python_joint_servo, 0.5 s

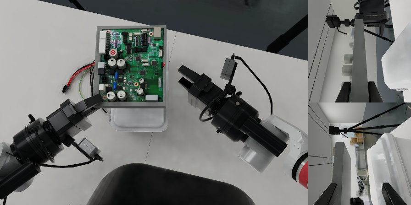R joints -58 -45 85 -74 -49 -38 9, 405 -7 213, 42 90 -12, -8 -10 -99, 68. L joints 13 22 -3 -102 -40 -43 122, 299 167 251, 68 -73 2, -3 -6 -100, 25. Camera 178 9 1075, 17 4 -98, 24 -97 0
right.servo_j([-1.010, -0.780, 1.485, -1.284, -0.864, -0.657, 0.156])
right.gripper.move(0.068)
left.servo_j([0.221, 0.389, -0.056, -1.787, -0.697, -0.744, 2.128])
left.gripper.move(0.025)

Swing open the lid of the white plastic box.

right.servo_j([-1.067, -0.690, 1.575, -1.081, -0.806, -0.737, 0.296])
right.gripper.move(0.081)
left.servo_j([0.260, 0.432, -0.011, -1.838, -0.665, -0.763, 2.092])
left.gripper.move(0.000)
